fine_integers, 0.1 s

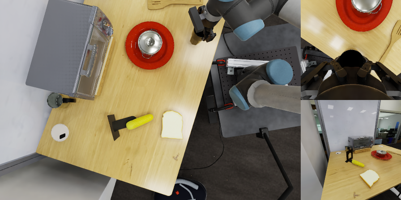R 281 -250 132, 0 0 -100, 20 -98 0, 72. Camera 569 70 921, -1 -5 -100, -99 15 0
28075,-24952,13231,-31251,-3103,46,7210

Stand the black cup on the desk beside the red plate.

27952,-25009,11536,-31255,-3112,60,3227
